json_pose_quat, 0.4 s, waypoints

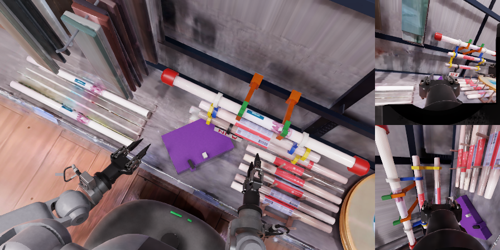R 453 -128 262, 90 23 -38, -39 0 -92, 52. L 341 224 254, 93 -25 -26, -19 -95 25, 34. Camera 181 -19 1291, 26 13 -96, 45 -89 0
{"right": {"position": [0.453, -0.128, 0.262], "rotation": [0.458, -0.630, 0.540, -0.320], "gripper": 0.052}, "left": {"position": [0.341, 0.224, 0.254], "rotation": [0.157, 0.793, -0.002, 0.588], "gripper": 0.034}}

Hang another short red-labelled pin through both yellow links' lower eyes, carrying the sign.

{"right": {"position": [0.424, -0.149, 0.273], "rotation": [0.457, -0.629, 0.540, -0.323]}, "left": {"rotation": [0.157, 0.793, 0.000, 0.588]}}
